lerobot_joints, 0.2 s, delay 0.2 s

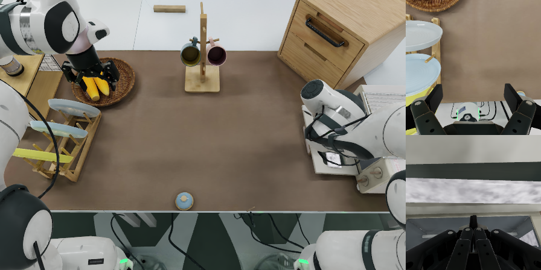R joints -13 -4 12 -142 -49 127 -52, 455 -508 73, 0 -63 -78, 100 -3 3, 0. L joints 1 -11 -6 -108 -2 92 -1, 477 352 304, -8 -4 -100, -2 -100 4, 88. Camera -42 42 949, 48 -1 -88, -1 -100 1
{"right_j1.pos": -12.7, "right_j2.pos": -3.8, "right_j3.pos": 11.7, "right_j4.pos": -142.4, "right_j5.pos": -49.3, "right_j6.pos": 126.6, "right_j7.pos": -51.9, "right_grip.pos": 0, "left_j1.pos": 0.8, "left_j2.pos": -10.7, "left_j3.pos": -5.8, "left_j4.pos": -107.9, "left_j5.pos": -2.5, "left_j6.pos": 92.3, "left_j7.pos": -1.3, "left_grip.pos": 100}

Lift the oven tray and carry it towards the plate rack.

{"right_j1.pos": -12.5, "right_j2.pos": -5.6, "right_j3.pos": 11.8, "right_j4.pos": -143.2, "right_j5.pos": -46.2, "right_j6.pos": 125.3, "right_j7.pos": -54.9, "right_grip.pos": 1, "left_j1.pos": 0.8, "left_j2.pos": -10.7, "left_j3.pos": -5.8, "left_j4.pos": -107.9, "left_j5.pos": -2.5, "left_j6.pos": 92.3, "left_j7.pos": -1.3, "left_grip.pos": 100}
